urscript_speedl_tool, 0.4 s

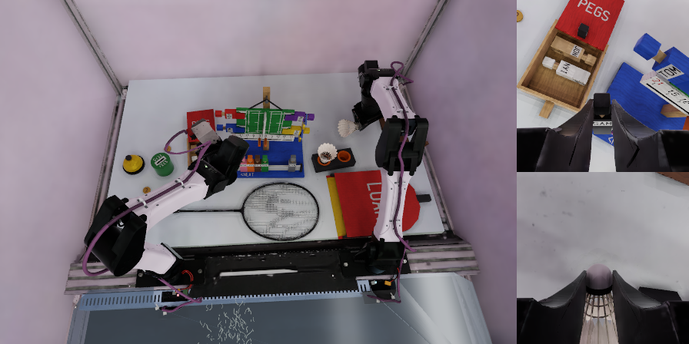R 353 917 675, 29 95 13, 33 2 -94, 23. L -142 821 515, -32 43 84, 85 -27 46, 15. Camera 978, -1 88 47, 100 2 0

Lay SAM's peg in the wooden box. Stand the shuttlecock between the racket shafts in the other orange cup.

speedl(in_tool([0.016, 0.001, 0.070, -0.05, 0.02, 0.21]), a=5) # right
rq_move(217) # right
speedl(in_tool([0.010, -0.033, 0.025, 0.42, -0.34, -0.44]), a=5) # left
rq_move(255) # left
